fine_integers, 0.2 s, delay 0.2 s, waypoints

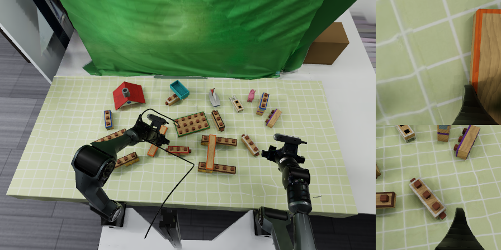R 243 -333 168, 66 -10 -74, -13 -99 2, 44. L 322 160 17, 24 -9 -97, -31 -95 1, 31. Camera -83 -6 977, 45 3 -89, 5 -100 0
24274,-33260,16832,28658,-1697,10994,4441,32189,15951,1739,30315,-4828,3984,3082

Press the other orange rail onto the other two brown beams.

24250,-33308,16897,28594,-1757,10904,4556,32986,18506,8395,30511,-2357,4777,0
